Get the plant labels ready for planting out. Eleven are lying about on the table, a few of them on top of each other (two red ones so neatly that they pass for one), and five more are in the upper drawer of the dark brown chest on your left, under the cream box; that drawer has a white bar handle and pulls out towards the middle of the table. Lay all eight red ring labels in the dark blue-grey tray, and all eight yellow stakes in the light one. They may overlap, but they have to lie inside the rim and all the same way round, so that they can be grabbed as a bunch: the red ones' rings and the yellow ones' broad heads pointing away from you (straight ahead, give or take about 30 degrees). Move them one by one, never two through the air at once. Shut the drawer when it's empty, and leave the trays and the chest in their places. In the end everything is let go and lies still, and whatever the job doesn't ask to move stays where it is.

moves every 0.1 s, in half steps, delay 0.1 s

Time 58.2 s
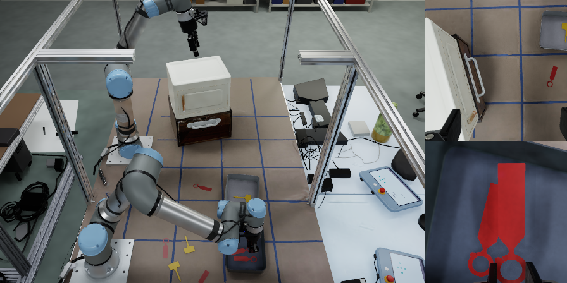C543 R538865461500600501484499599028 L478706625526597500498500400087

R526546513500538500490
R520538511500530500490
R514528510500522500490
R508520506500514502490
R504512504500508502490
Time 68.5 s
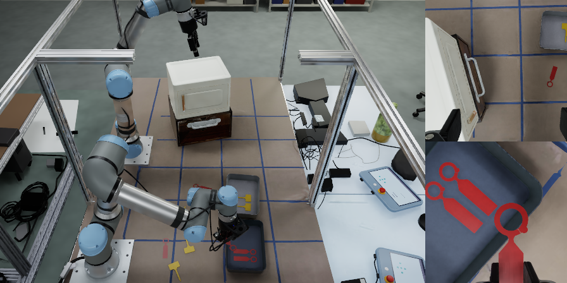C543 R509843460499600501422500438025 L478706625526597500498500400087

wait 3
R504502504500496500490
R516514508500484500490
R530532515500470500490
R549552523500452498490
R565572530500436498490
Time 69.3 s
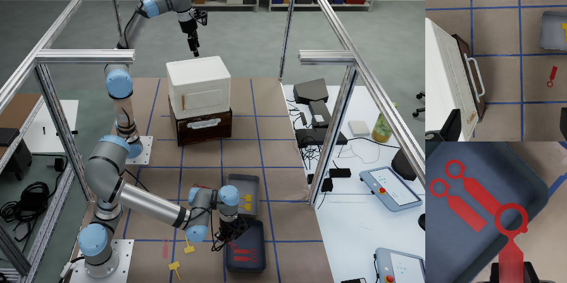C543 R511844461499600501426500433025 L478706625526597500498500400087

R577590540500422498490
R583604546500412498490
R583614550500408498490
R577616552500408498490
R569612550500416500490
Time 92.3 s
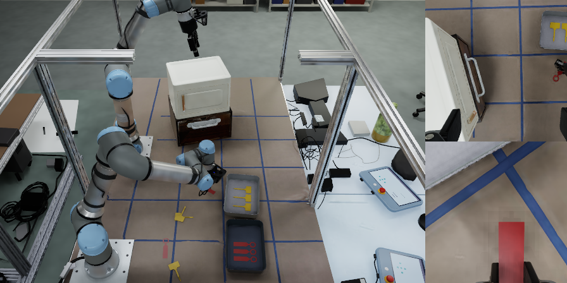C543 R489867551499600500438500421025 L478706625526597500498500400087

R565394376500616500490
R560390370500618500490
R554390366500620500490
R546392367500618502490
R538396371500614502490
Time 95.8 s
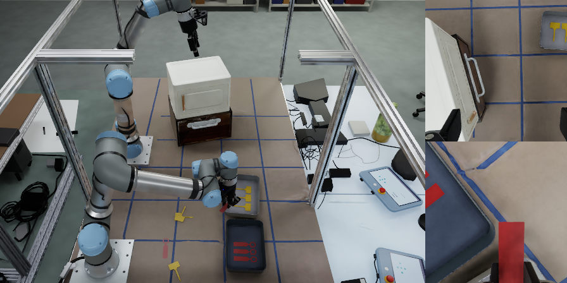C543 R513842503500600501426499567025 L478706625526597500498500400087

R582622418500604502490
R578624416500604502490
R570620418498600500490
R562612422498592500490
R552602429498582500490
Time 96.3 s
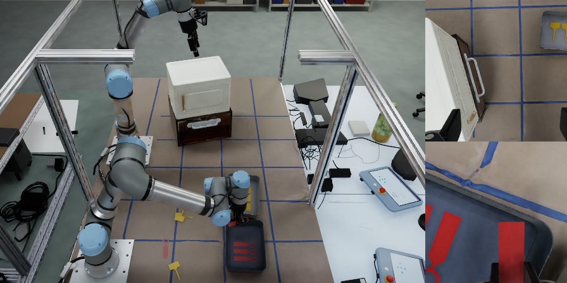C543 R525860491500600501470499595025 L478706625526597500498500400087

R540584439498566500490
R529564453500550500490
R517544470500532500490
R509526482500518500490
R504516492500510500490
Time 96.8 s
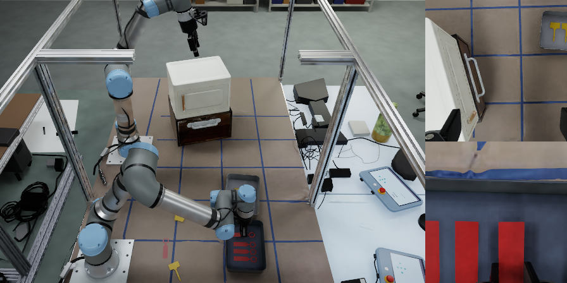C543 R531871483500600500502499600025 L478706625526597500498500400087

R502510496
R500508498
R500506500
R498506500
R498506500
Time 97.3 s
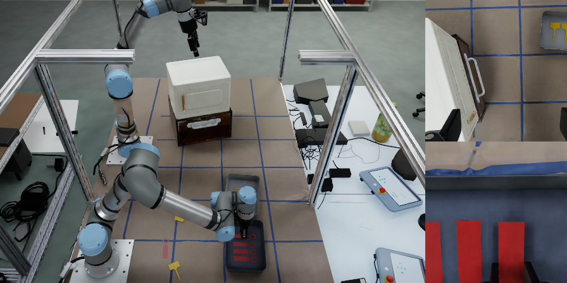C543 R531872482501600501506499600025 L478706625526597500498500400087

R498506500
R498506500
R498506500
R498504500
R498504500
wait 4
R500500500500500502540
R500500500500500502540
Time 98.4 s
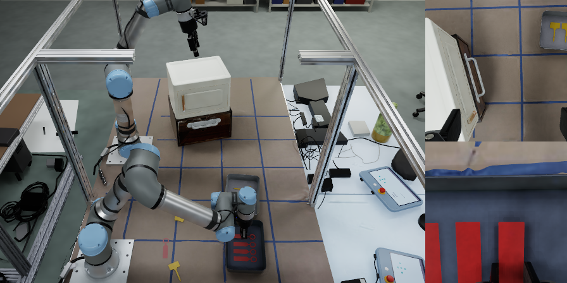C543 R531872482500600501506499600025 L478706625526597500498500400087

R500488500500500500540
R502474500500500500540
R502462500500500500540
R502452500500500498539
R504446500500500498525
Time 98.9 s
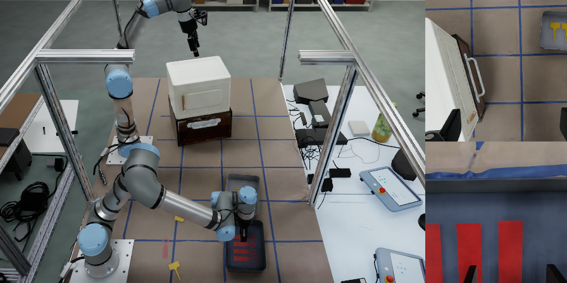C543 R531871482499600500506500600064 L478706625526597500498500400087

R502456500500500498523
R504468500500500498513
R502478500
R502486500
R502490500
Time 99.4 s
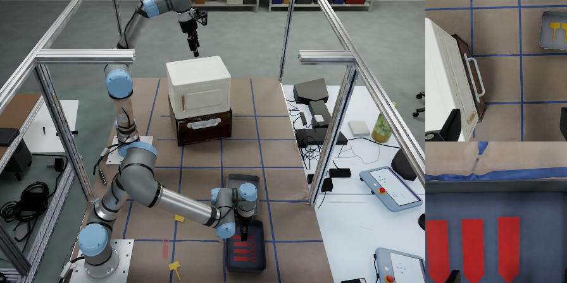C543 R531866482500600500506500600088 L478706625526597500498500400087

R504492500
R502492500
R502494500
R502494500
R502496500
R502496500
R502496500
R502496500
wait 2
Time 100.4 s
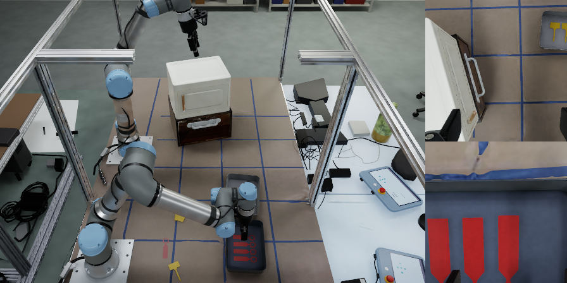C543 R531865482500600501506499600088 L478706625526597500498500400087

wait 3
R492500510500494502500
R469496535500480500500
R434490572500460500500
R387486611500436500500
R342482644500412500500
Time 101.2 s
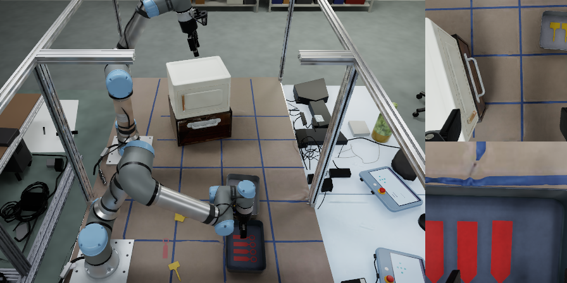C543 R528864486500600501498499600088 L478706625526597500498500400087

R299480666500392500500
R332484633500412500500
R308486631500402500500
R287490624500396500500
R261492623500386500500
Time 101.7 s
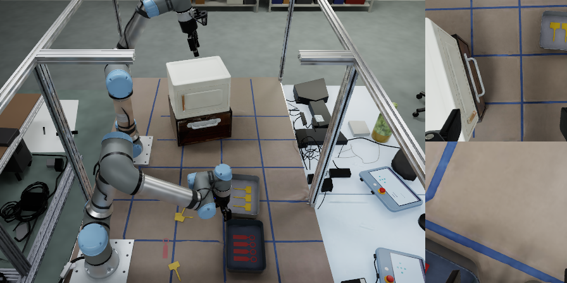C543 R503861507500600501453499588088 L478706625526597500498500400087

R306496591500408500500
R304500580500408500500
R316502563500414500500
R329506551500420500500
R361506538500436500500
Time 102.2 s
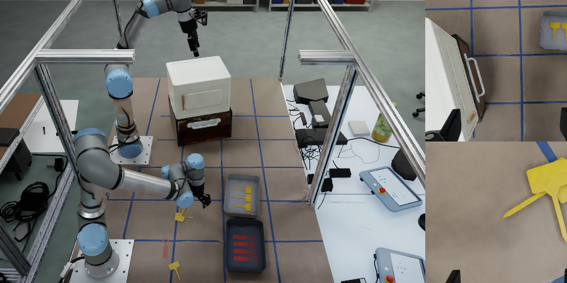C543 R473860522500600501416499554088 L478706625526597500498500400087

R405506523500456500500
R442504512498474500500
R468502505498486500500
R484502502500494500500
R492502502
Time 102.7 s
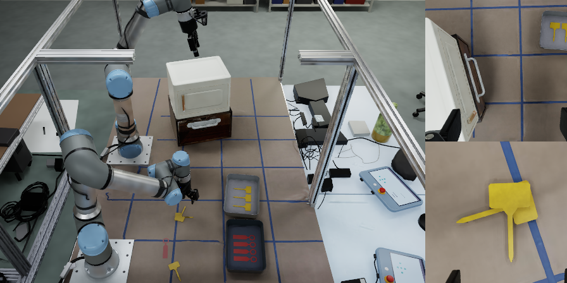C543 R459860525500600501406500534088 L478706625526597500498500400087

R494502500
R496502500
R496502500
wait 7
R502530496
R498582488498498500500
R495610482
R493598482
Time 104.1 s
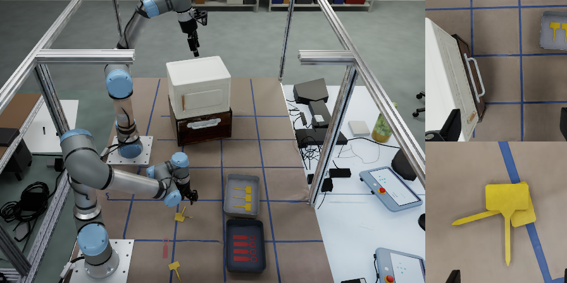C543 R458864525500600501406499533088 L478706625526597500498500400087

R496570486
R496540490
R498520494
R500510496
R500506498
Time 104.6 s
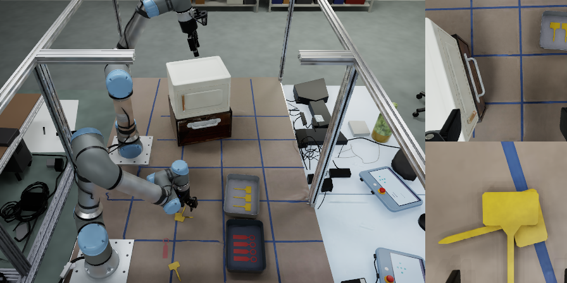C543 R457874523500600500405500533088 L478706625526597500498500400087

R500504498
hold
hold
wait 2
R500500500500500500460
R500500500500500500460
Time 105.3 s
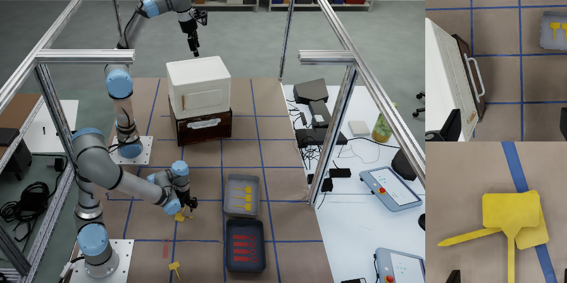C543 R457874523500600500405500533088 L478706625526597500498500400087

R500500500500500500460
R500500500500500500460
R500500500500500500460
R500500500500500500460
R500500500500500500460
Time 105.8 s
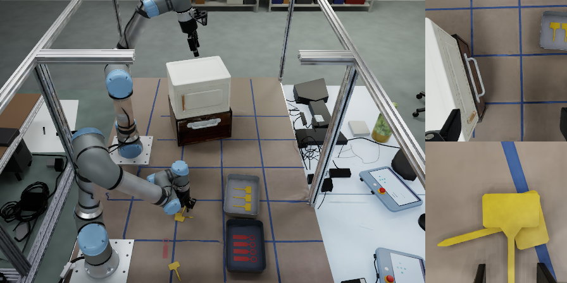C543 R457874523500600500405500533047 L478706625526597500498500400087

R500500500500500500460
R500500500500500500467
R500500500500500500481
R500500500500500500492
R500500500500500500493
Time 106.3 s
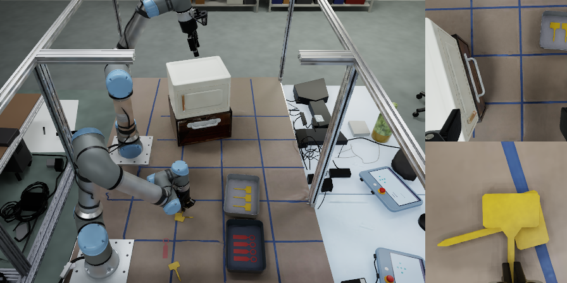C543 R457874523500600500405500533006 L478706625526597500498500400087

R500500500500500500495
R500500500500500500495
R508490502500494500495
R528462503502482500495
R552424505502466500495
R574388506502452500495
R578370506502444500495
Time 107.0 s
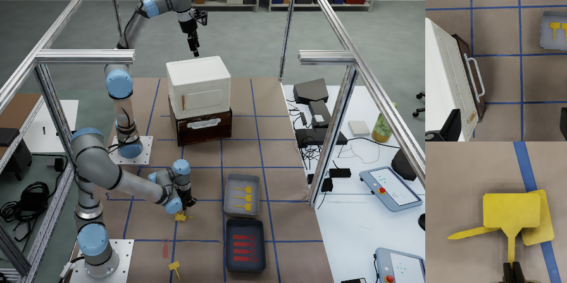C543 R460871523499600500404499526005 L478706625526597500498500400087

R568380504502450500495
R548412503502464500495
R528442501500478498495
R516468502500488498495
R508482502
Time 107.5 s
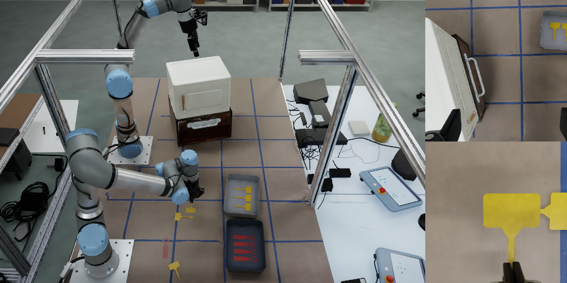C543 R469857524499600501400499505005 L478706625526597500498500400087

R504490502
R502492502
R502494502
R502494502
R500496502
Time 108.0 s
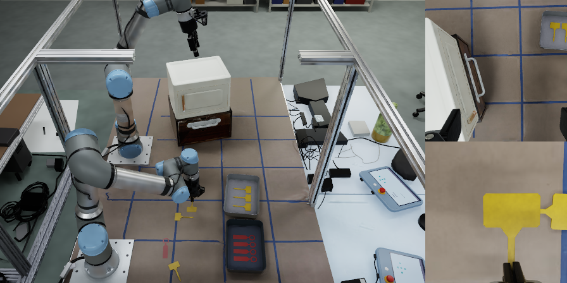C543 R469855524500600500400500503005 L478706625526597500498500400087

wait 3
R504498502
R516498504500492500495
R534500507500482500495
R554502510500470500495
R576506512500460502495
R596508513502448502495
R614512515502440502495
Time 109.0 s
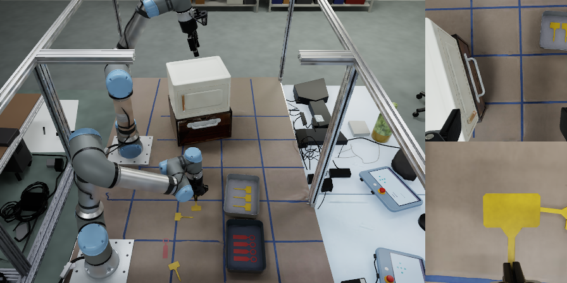C543 R475855525500600500400500492005 L478706625526597500498500400087

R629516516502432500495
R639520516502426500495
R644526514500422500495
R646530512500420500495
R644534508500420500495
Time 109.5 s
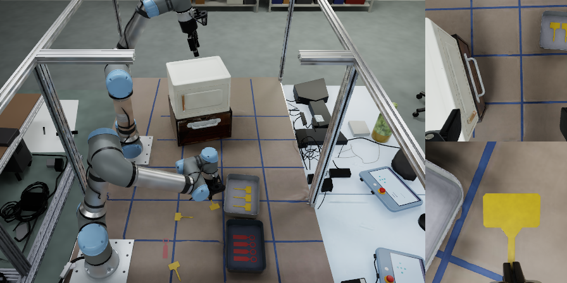C543 R494857527499600501410500457005 L478706625526597500498500400087

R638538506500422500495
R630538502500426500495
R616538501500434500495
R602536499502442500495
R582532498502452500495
